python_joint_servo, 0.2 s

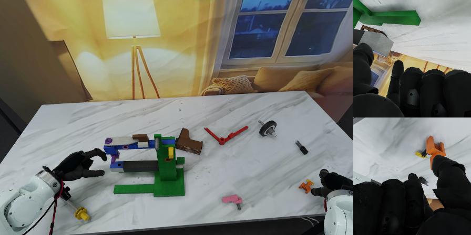R joints -127 -40 94 -108 -37 41 -2, 354 -486 82, 52 14 -84, -53 83 -19, 31, tips 12 -124 204, 25 -151 201, -1 -111 118, 8 -116 107, 22 -114 97. L joints -87 38 110 -82 26 -25 10, 452 257 109, 6 -88 -48, 100 7 -1, 40, tips -20 131 200, -8 170 194, -10 125 107, -2 127 93, 8 125 80. Camera 77 -4 704, 72 -1 -70, -4 -100 -2
right.servo_j([-2.209, -0.697, 1.646, -1.886, -0.651, 0.708, -0.032])
right.gripper.move(0.031)
right.move_thumb(0.012, -0.124, 0.204)
right.move_index(0.025, -0.151, 0.201)
right.move_middle(-0.001, -0.111, 0.118)
right.move_ring(0.008, -0.116, 0.107)
right.move_little(0.022, -0.114, 0.097)
left.servo_j([-1.512, 0.670, 1.918, -1.438, 0.457, -0.433, 0.175])
left.gripper.move(0.040)
left.move_thumb(-0.020, 0.131, 0.200)
left.move_index(-0.008, 0.170, 0.194)
left.move_middle(-0.010, 0.125, 0.107)
left.move_ring(-0.002, 0.127, 0.093)
left.move_little(0.008, 0.125, 0.080)

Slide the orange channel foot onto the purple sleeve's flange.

right.servo_j([-2.206, -0.707, 1.651, -1.888, -0.674, 0.702, -0.017])
right.gripper.move(0.033)
left.servo_j([-1.454, 0.628, 1.875, -1.472, 0.407, -0.423, 0.191])
left.gripper.move(0.043)
